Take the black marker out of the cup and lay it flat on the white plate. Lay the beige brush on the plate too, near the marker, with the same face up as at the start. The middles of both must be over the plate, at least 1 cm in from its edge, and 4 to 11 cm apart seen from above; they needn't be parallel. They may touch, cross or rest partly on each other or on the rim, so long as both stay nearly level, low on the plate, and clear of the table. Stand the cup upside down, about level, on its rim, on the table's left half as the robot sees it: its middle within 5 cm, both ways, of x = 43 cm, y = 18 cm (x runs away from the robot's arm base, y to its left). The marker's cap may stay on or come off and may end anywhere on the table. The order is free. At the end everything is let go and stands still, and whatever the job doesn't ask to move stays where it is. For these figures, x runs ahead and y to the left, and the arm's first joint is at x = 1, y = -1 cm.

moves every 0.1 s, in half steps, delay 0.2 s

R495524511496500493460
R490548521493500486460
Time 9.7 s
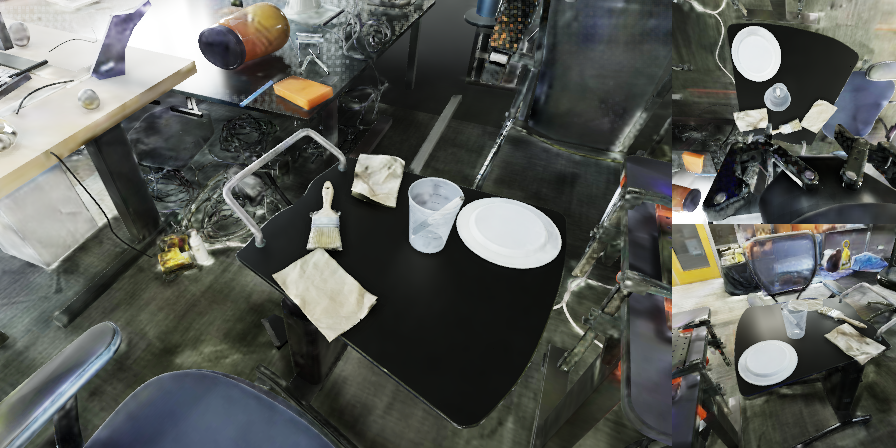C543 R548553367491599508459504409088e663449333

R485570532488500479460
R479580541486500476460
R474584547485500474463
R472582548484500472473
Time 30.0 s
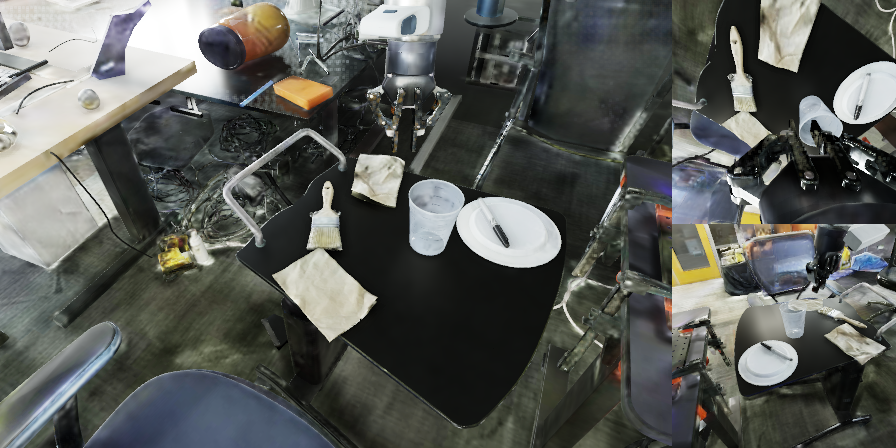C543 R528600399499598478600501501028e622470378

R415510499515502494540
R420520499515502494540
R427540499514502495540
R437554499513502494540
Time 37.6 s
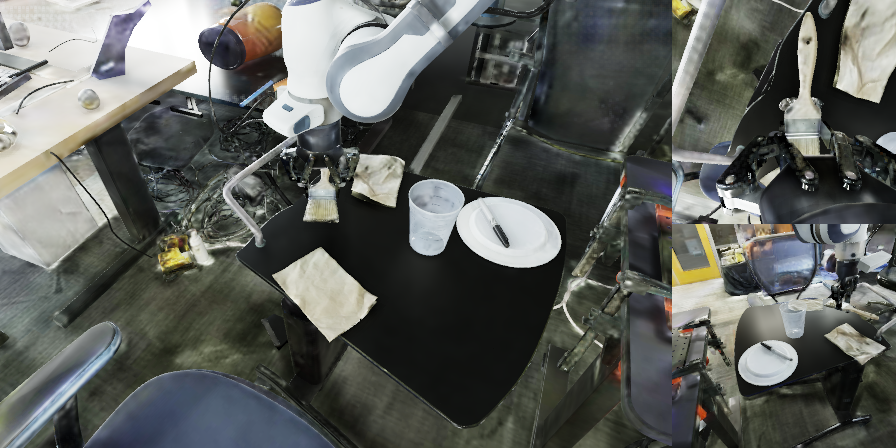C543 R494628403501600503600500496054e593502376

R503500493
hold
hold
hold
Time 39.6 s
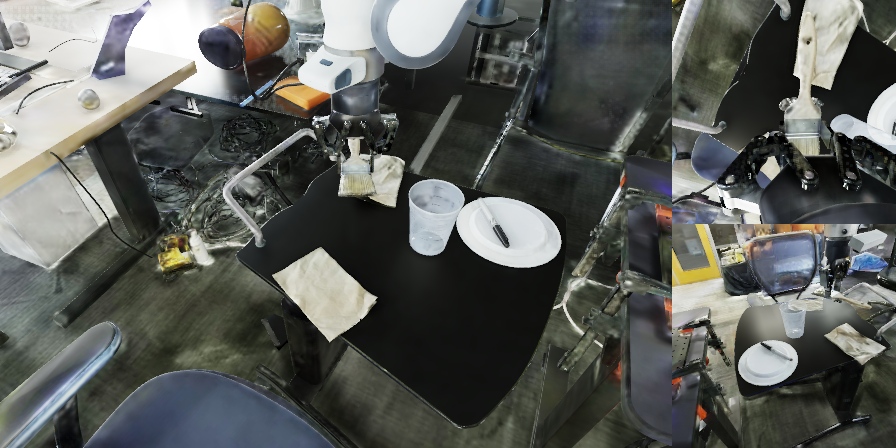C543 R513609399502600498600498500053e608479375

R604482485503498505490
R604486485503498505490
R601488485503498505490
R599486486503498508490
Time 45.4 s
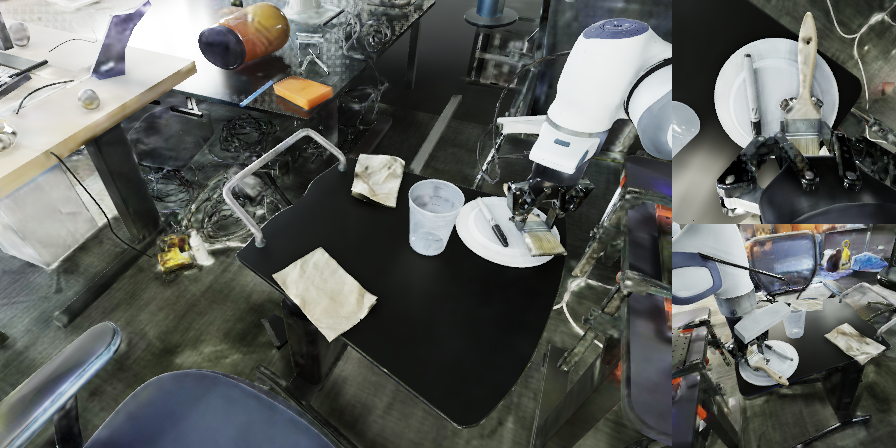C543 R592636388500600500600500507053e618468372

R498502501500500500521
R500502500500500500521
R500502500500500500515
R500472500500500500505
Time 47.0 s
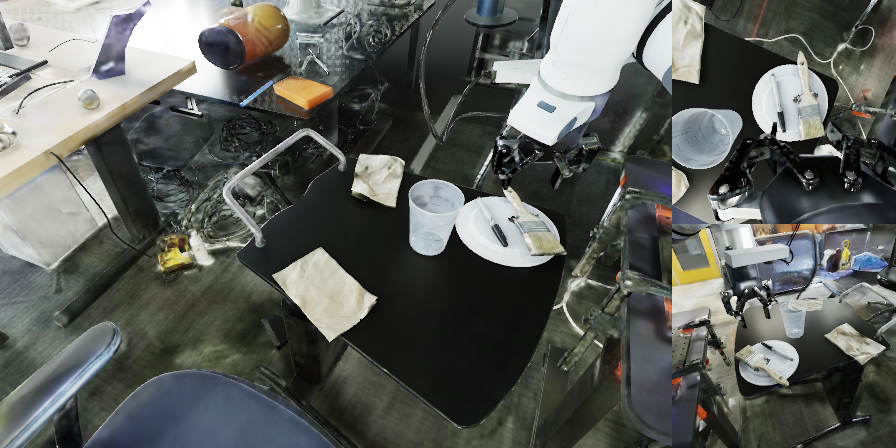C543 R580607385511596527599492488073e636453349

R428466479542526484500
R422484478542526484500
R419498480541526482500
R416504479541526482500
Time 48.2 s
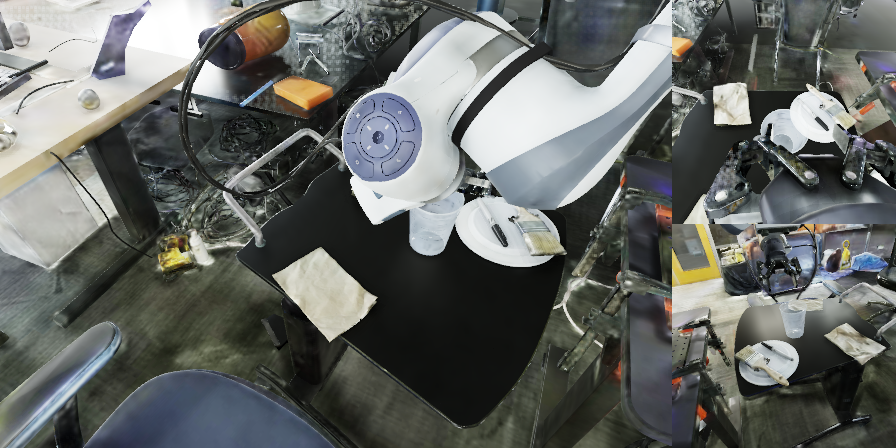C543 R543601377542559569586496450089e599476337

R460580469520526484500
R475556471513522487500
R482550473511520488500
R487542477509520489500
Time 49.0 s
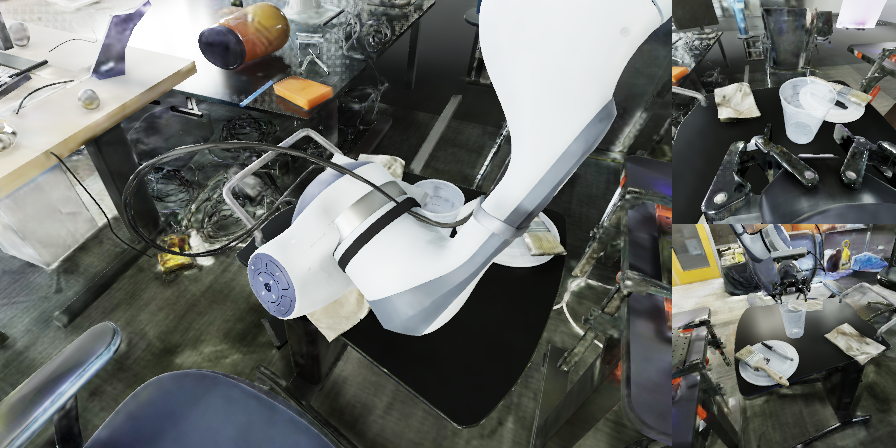C543 R533620375554543573580502440088e581507332

R519512489497514492500
R522508490497512492500
R524506489497512492500
R525506488497512492500
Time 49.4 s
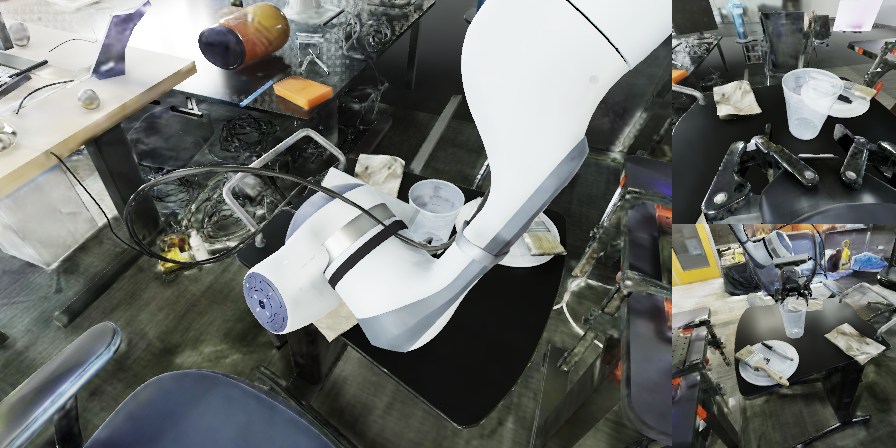C543 R532624377555540573579503439088e580514331

R524508486496512493500
R524506486496512493500
R523502484496512493500
R521498481496512493500
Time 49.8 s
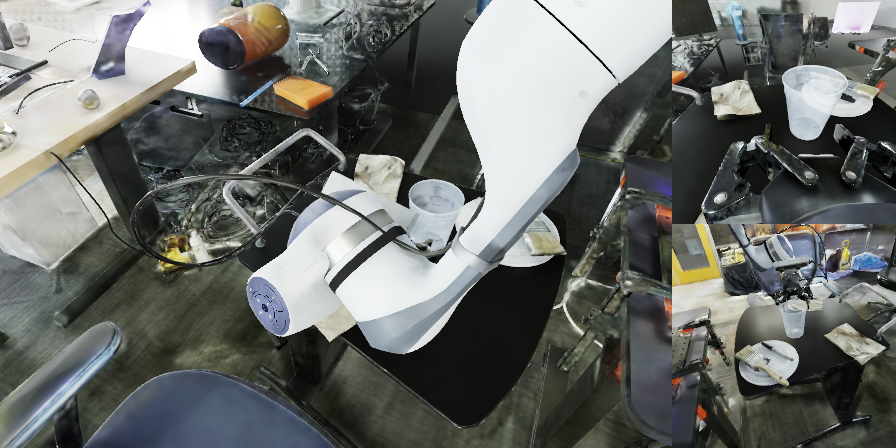C543 R533627378556539573578504438088e579516331

R520494479494510494500
R520492479494510494500
R520492479493510493500
R520492479493510493500
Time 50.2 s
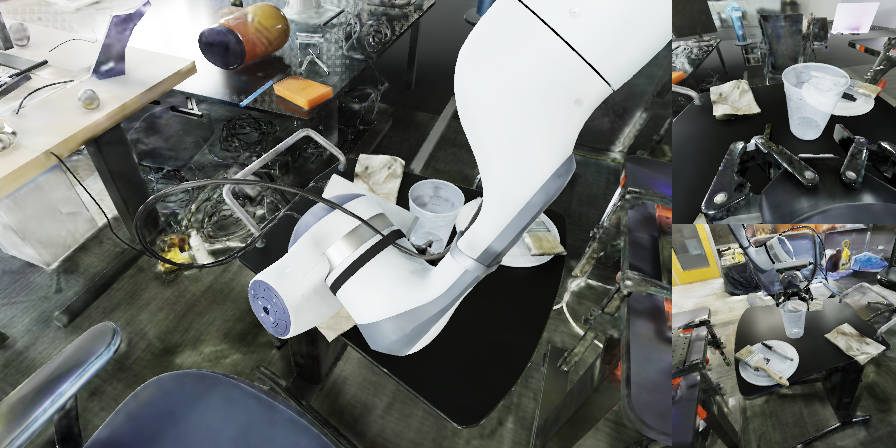C543 R533627378556539573578504438088e579517331

R520492479493510493500
R520492479493510493500
R520492479493510493500
R517492482494508494500
R511492488494506494500
R506494491495502496500
R504494495
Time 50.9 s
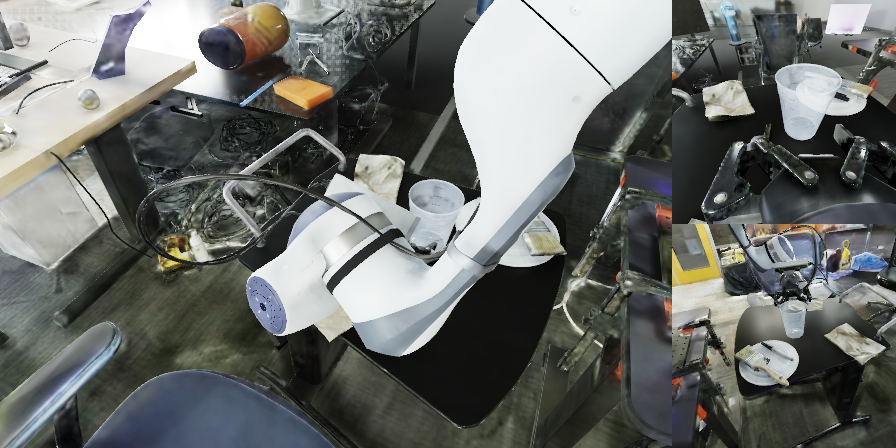C543 R535627376560539570576502435088e579517331

R504496495
R504496495
R504496495
R504496495
R504496495
R504496495
R502496496
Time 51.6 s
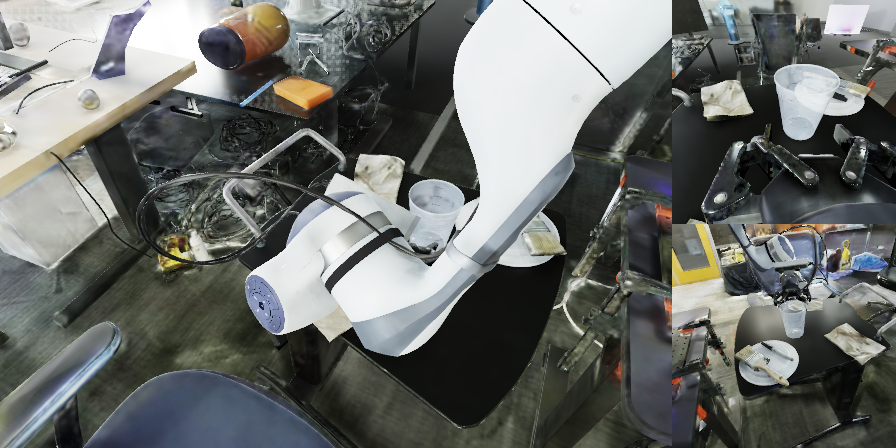C543 R535627376560539570576501435088e579517331

R502496499
R502496499
R503496501
R503496501
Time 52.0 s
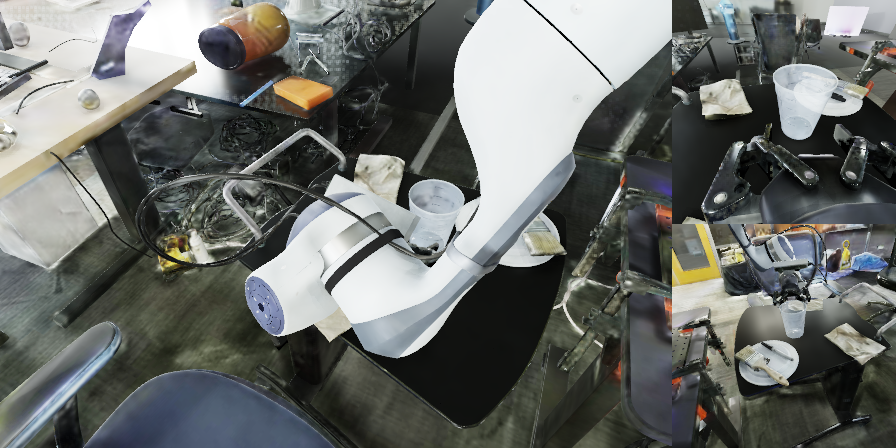C543 R535627375560539570576500435088e579517332

R501496502
R501496502
R503496501
R502496499
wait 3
R501496502
R517510522
R534522540
R546532554
R549540561
R544534557
R535526551503494505500
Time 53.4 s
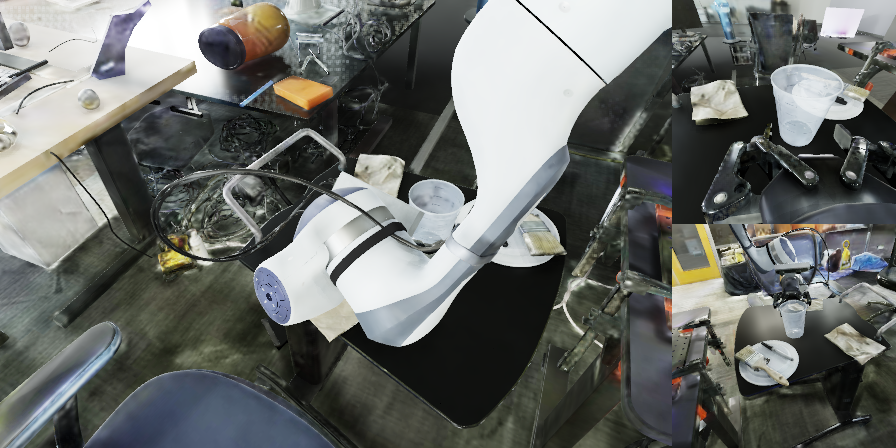C543 R540630380563539567574497433088e579516334

R521512534506494506500
R507504522506492506500
R499500513506492508500
R495500511506492508500
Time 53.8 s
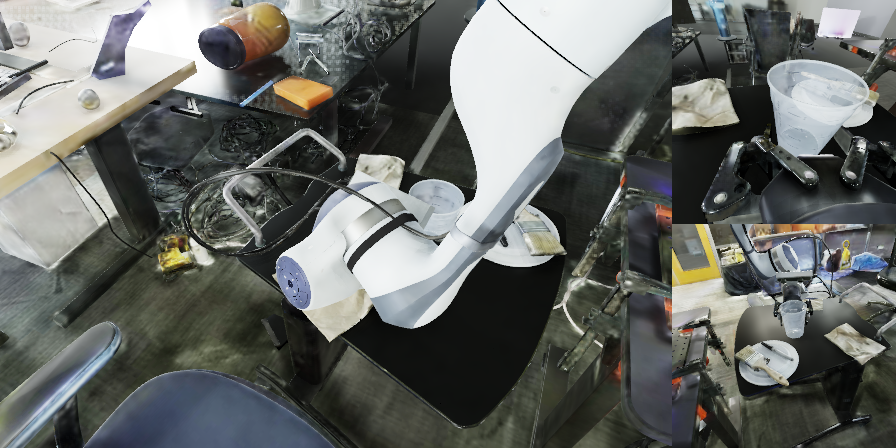C543 R545633385564539566573496432088e579516337

R496500512506492508500
R496502512504492507500
R496502512506492506460
R496504512506492506460
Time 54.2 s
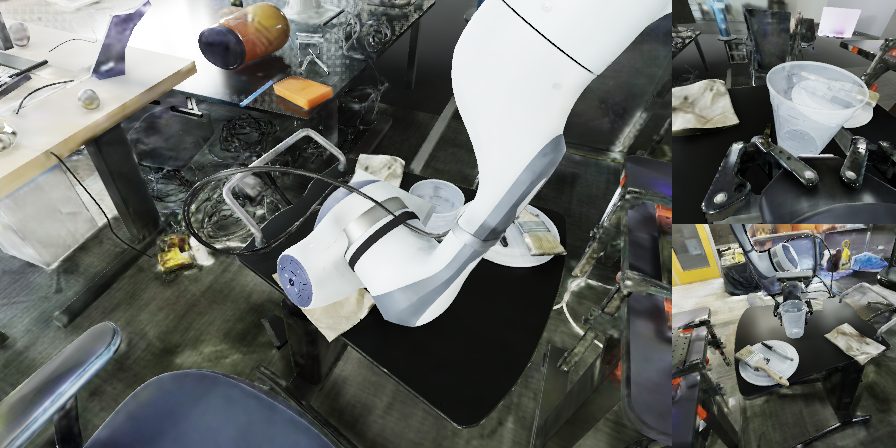C543 R545633385564539566573496432088e579515337

R496504512506492506460
R496504512506492506460
R496504512506492506460
R496504512506492506460
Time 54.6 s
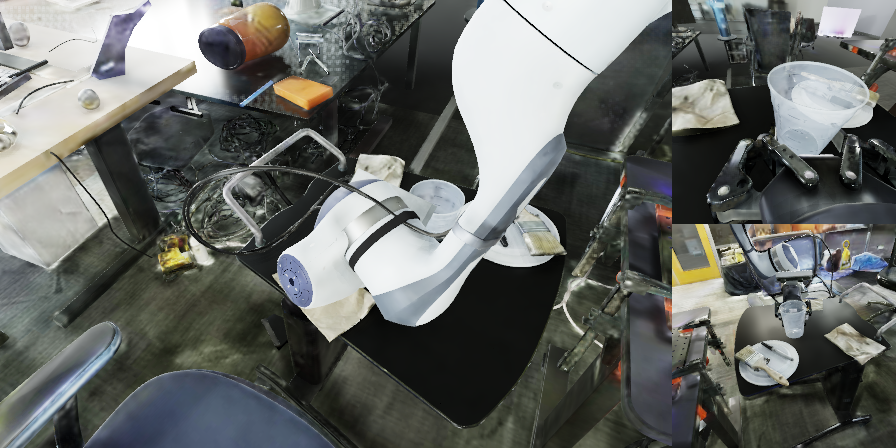C543 R545633385564539566573496432077e579515337

R497482509504494507490
R497460507503496505490
R499438506
R501422504
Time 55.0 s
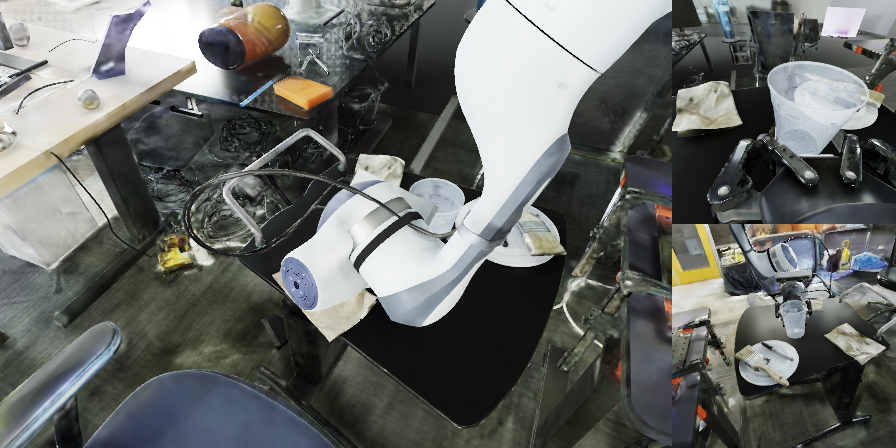C543 R545632386561539569575499434077e580512337

R501436502
R504456502
R506476501
R508490502
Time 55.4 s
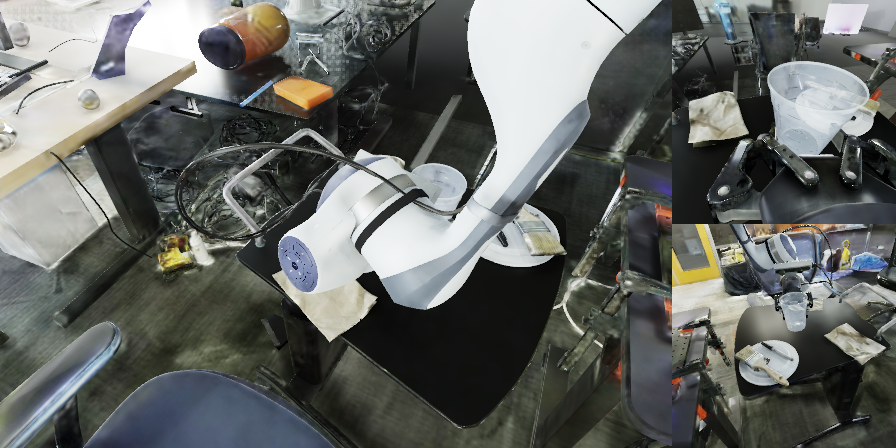C543 R544624387560540569575501434077e581507337

R506496501
R501496502
R499494503
R497494502
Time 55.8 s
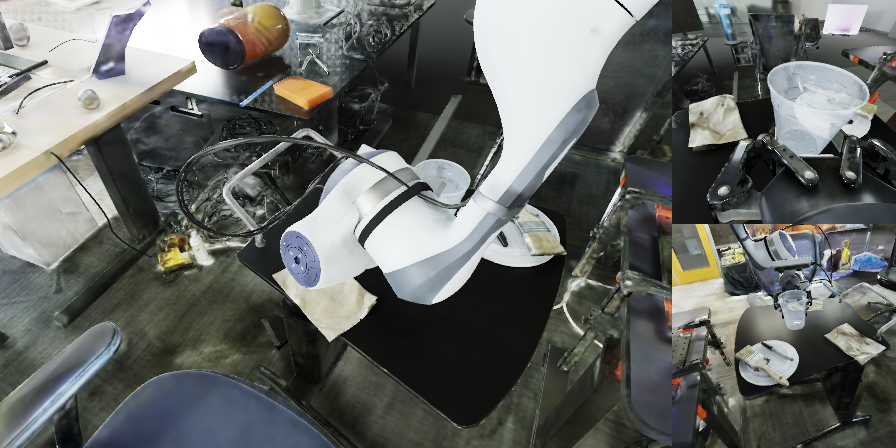C543 R545623387561540569575500434077e582505337

R497494502
R497494502
R497494502
R497494502
R497494502
R498494501
R498494501
R498496501
R498496501
R495494496487496506490
R492490488473494513490
R490488482461490521490
R494482480454490524490
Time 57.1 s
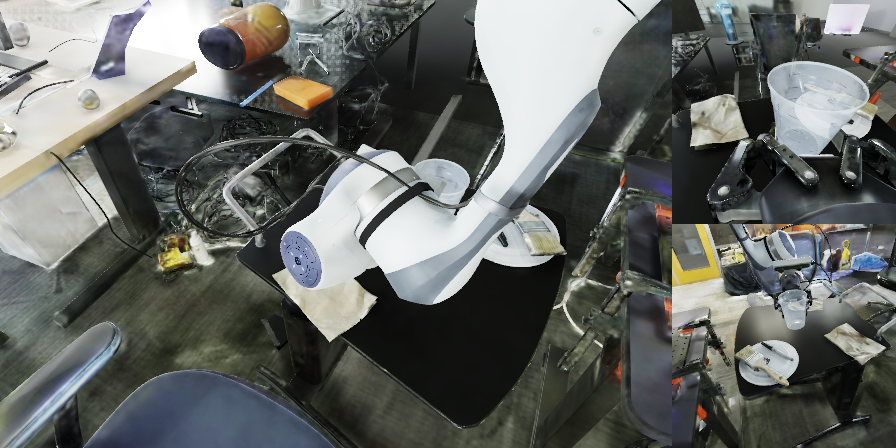C543 R544623386558543569576500435077e583502337

R500480476450492526490
R504482473447492526490
R506490469447492526490
R506496467447492526490
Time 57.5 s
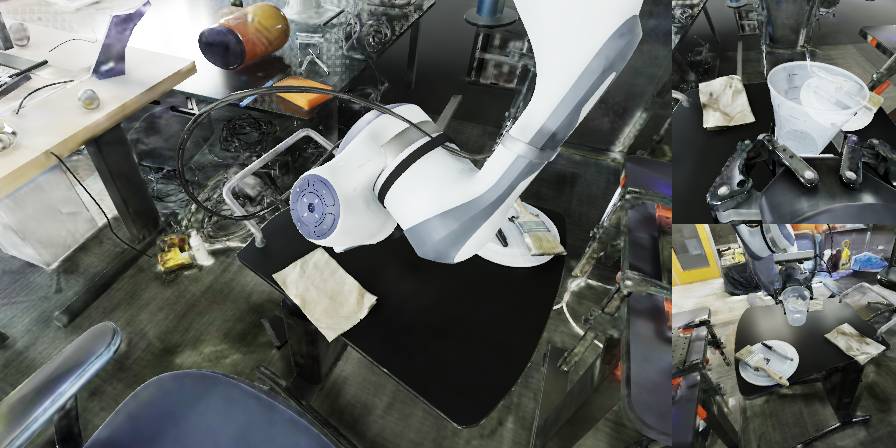C543 R540621385547563561580498440077e589490342

R507502464447492526490
R504504463447492526490
R501506463447492526490
R498506465449492528490
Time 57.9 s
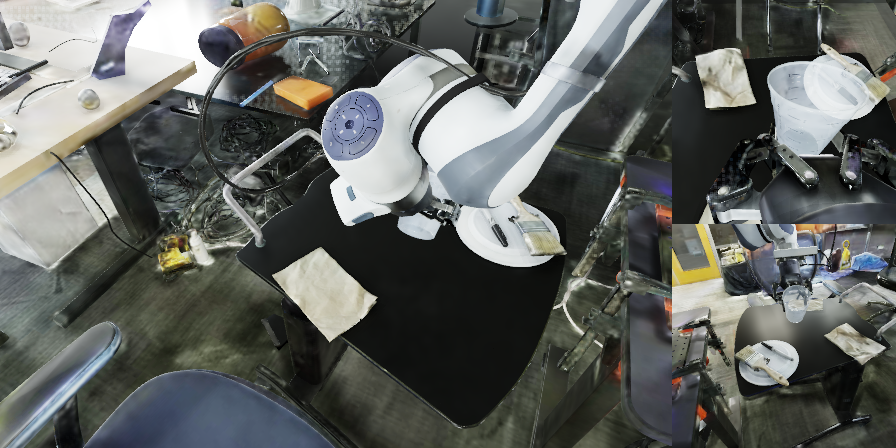C543 R539622382534582546584495446077e597479349

R495506465449492528490
R494504466450492526490
R492504467450492526490
R489502469451492528490
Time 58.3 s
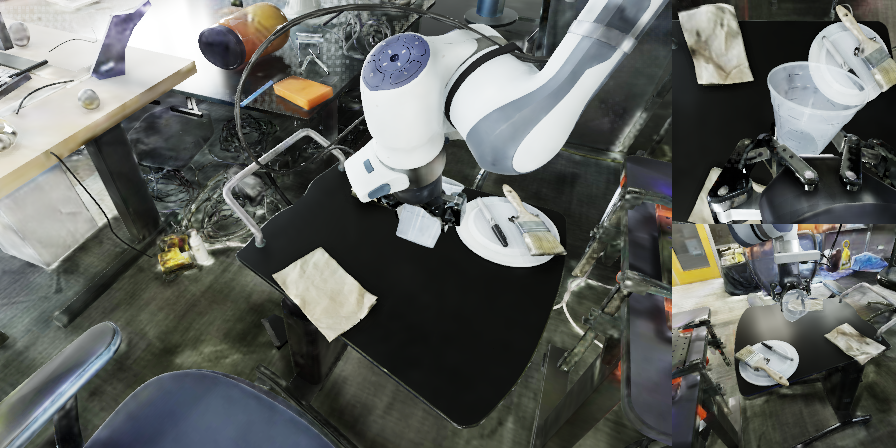C543 R538624377521594526587494452077e603474356

R487502470451492528490
R485502471451492528490
R484502472452490530490
R479504473452490530490
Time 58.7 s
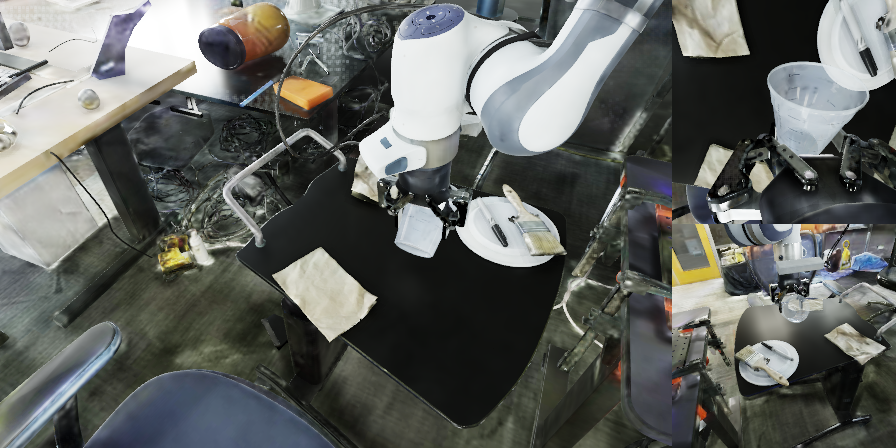C543 R537625373508600503590494457077e608473365

R478520474454492529490
R474536476454494529490
R473546482467496522490
R471546486477500516490
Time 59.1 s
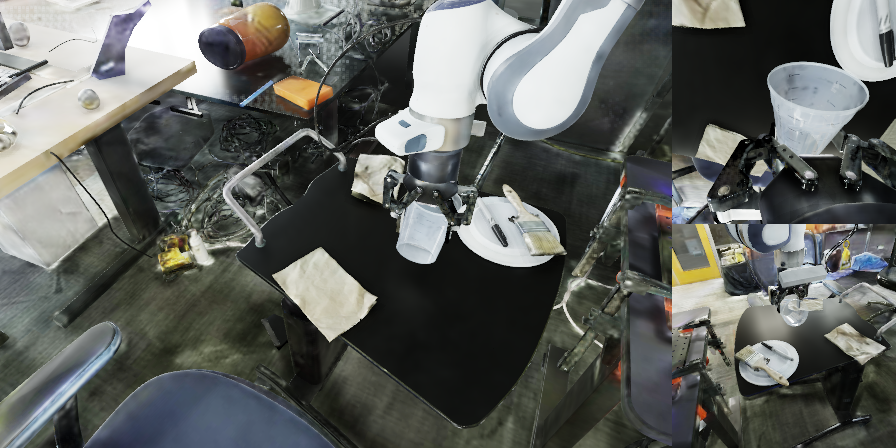C543 R537626370496598483593497464077e613475376

R471536489485502510490
R466526489491502508490
R463518496493502507490
R467514501494502506490
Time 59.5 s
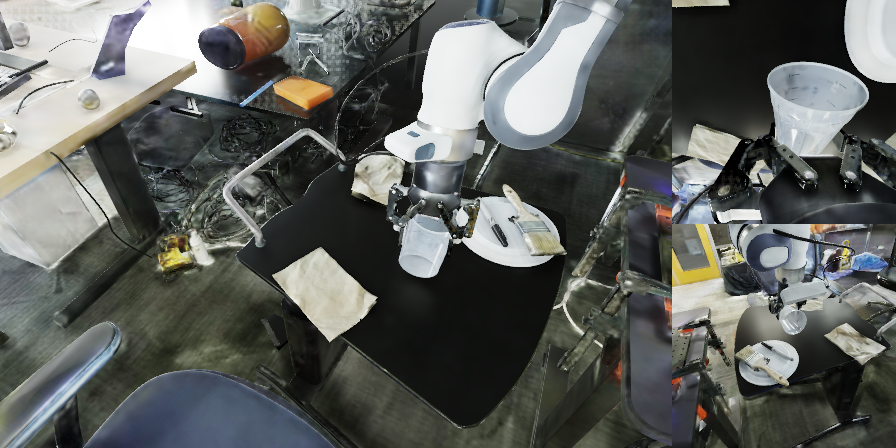C543 R538633369493596475594498465077e614481385

R468510502494502506490
R469508504497502507490
R470506506497502507490
R472506505496502505490
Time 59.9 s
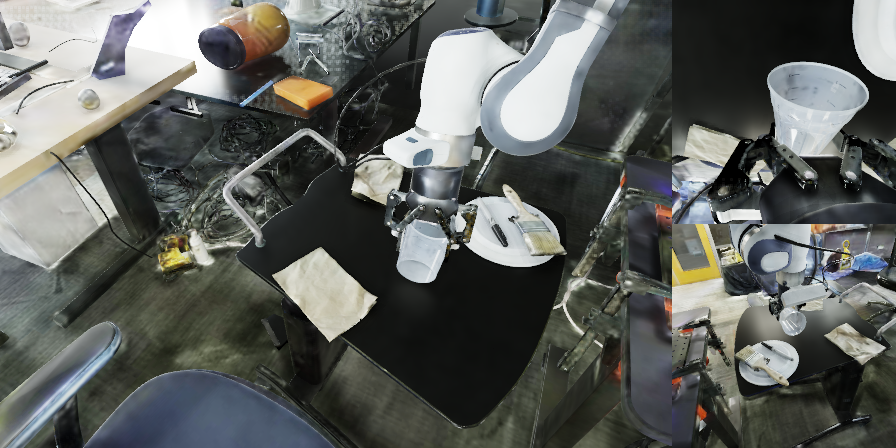C543 R537634368492596474594498465077e613482386

R475506505496502505490
R475504505496502505490
R475504505496502505514
R475504505496502505512
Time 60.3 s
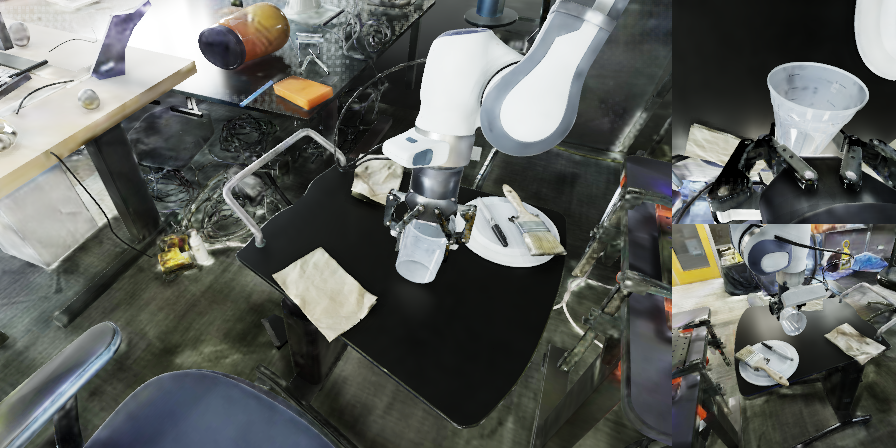C543 R537634368492596474594499465077e613483386

R475504505496502505512
R475504505496502505507
R476506504512502499500
R482506502526502492500
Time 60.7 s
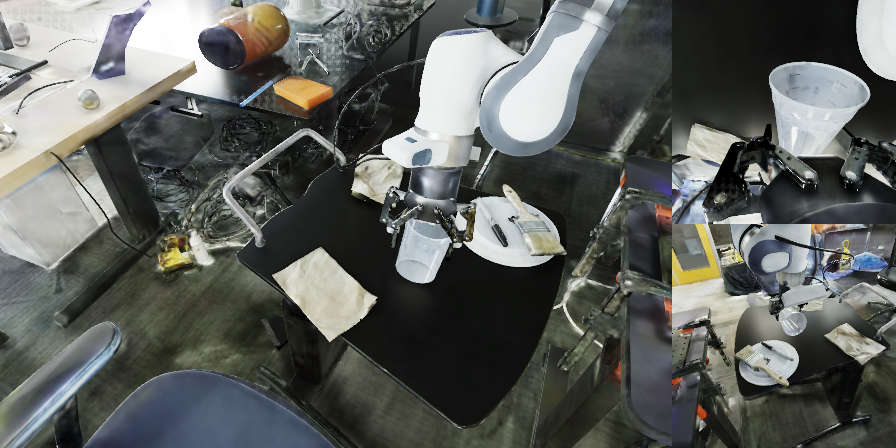C543 R536635368491596474594499465088e612483384

R491506501540502485500
R494498499550502481500
R495484503555502482500
R497476509556504484500
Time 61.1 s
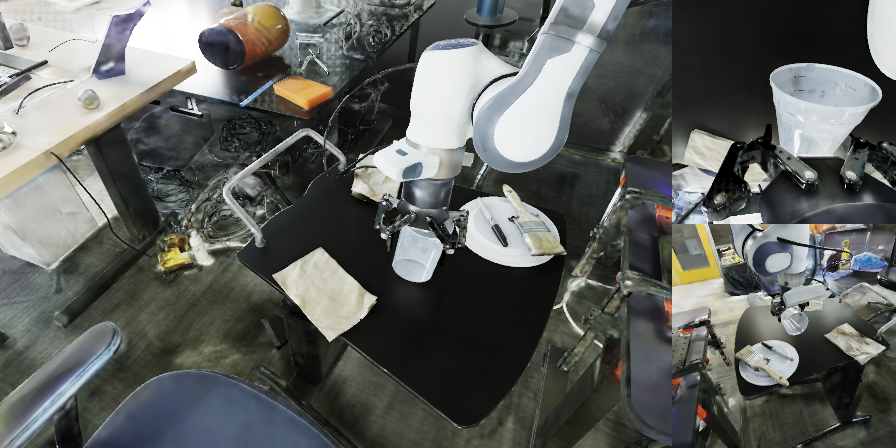C543 R534639368496599486594498466088e605483375

R502476518557504481500
R507478522556506479500
R507480524556506479500
R505482525555506482500
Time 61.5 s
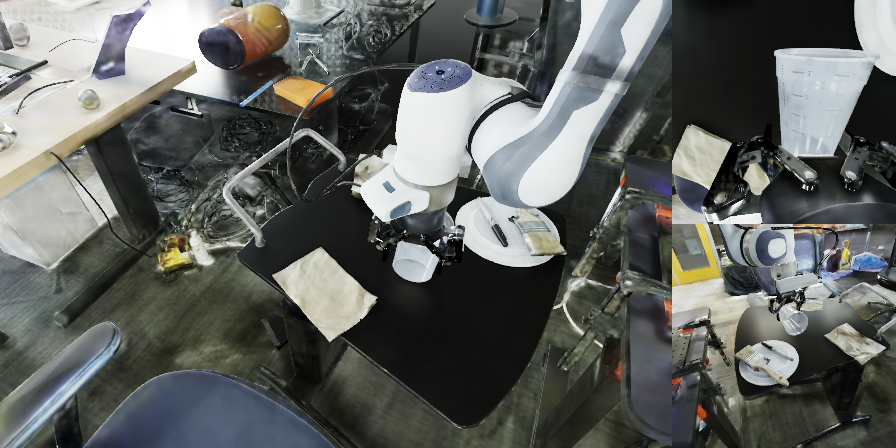C543 R533638366505599512594499467088e597481355

R501486526556506484500
R500492524556506484500
R497496524556506484500
R494498523558504482500
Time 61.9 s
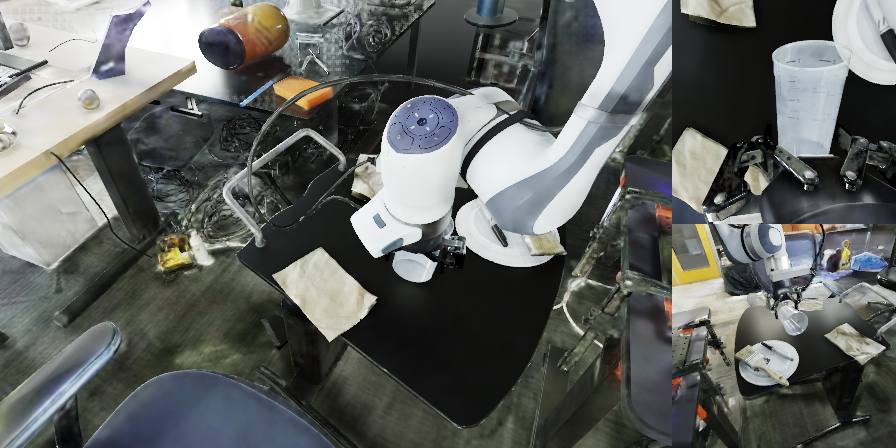C543 R535637367515592536594498466088e593482340

R490498524544504490500
R488496525529504497500
R487492528520504501500
R492486532514504503500
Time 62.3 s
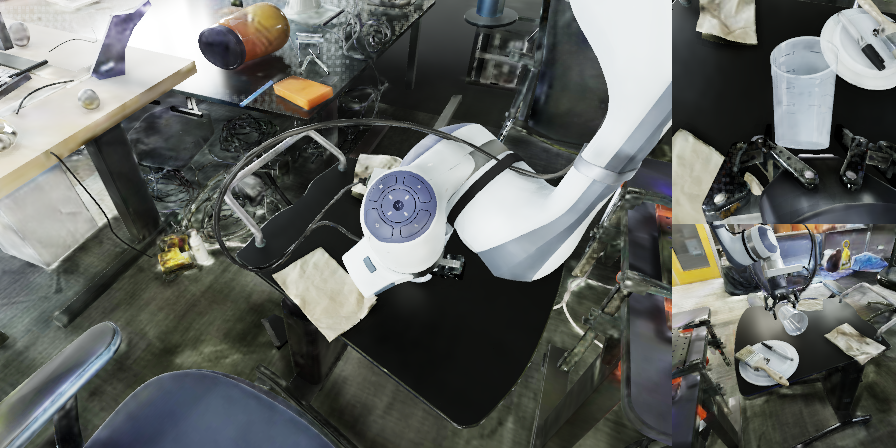C543 R535638365522582553594497466088e590487331

R494482531511504502500
R497482524511504502500
R498484518509504503500
R498486516508504502500
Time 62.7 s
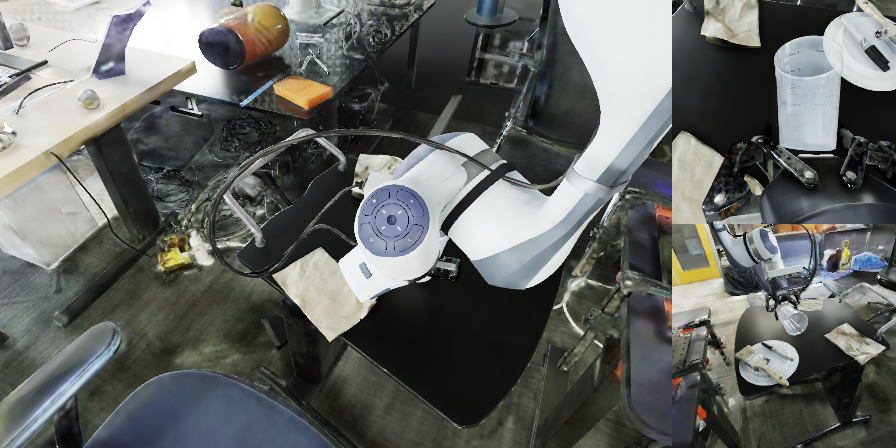C543 R534638367522581554594498466088e589489330

R498486516508504502500
R498486516508504502500
R498486516508504502500
R500486517508504502500
R497488514508502502500
R500490510507502503500
R500492507
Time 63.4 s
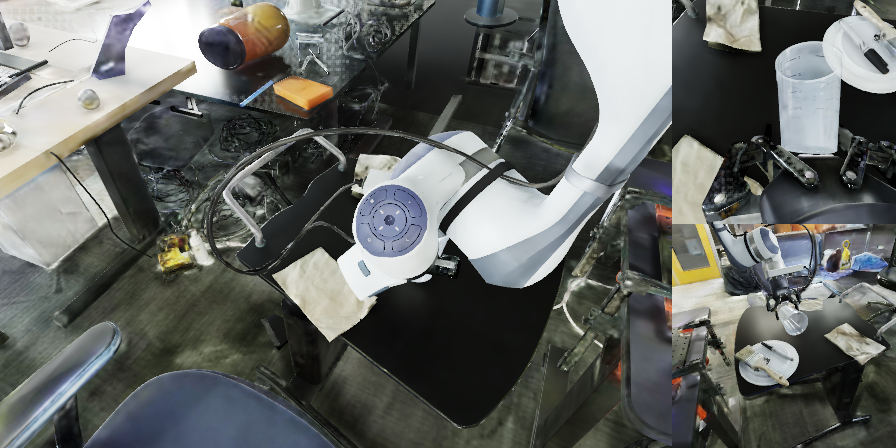C543 R534637369522580556594498465088e589489330

R502494506
R502494506
R502494506
R502494506
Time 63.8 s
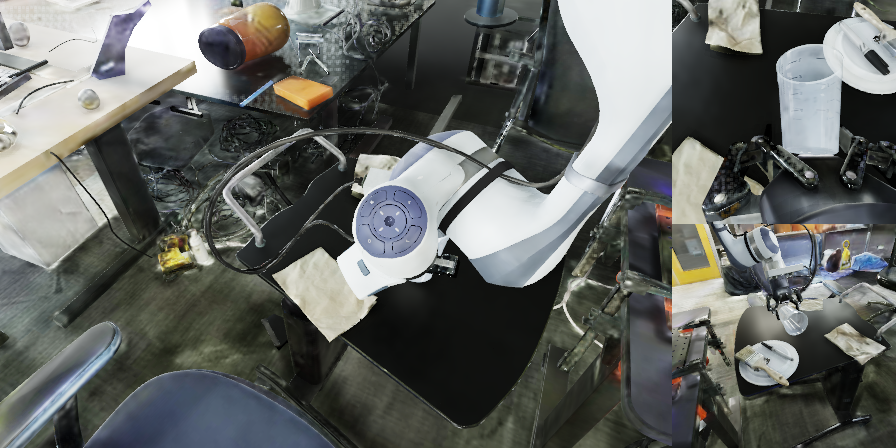C543 R534637369522580556593499464088e589489330

R502494506
R501494504
R501494502
R500496500
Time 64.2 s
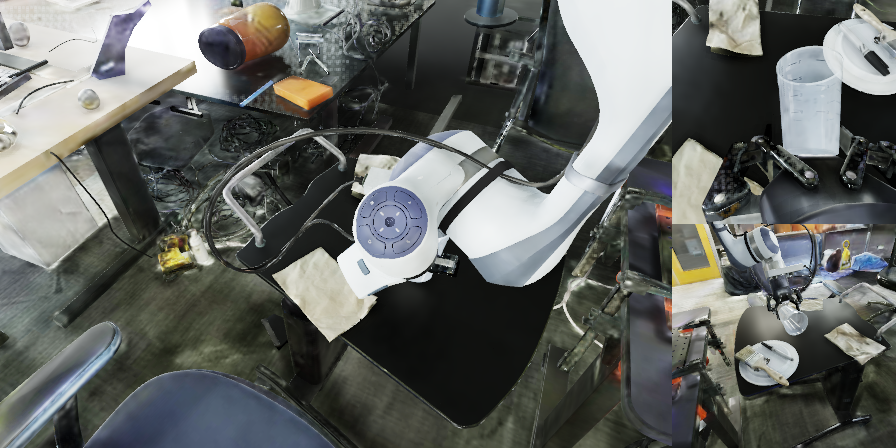C543 R534637370522579557593500464088e589489330

R500496500
R500496500
R500496500
R502496499
R501496497
R501496497
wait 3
R500496500500500500460
R500496500500500500460
R500496500500500500460
